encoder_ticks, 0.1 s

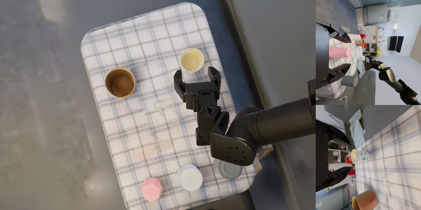R joints -83 -23 134 -98 54 36 60, 512 -114 120, 68 -14 -72, 21 98 0, 76. L joints 6 49 -84 -83 -6 -54 68, 156 134 141, 92 -40 -5, -40 -92 0, 77. Camera 363 41 1169, 8 -2 -100, -30 -95 0
1108,1790,3576,939,2658,2463,2734,76,2116,2605,1090,1105,1975,1429,2822,77

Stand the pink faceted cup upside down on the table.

done
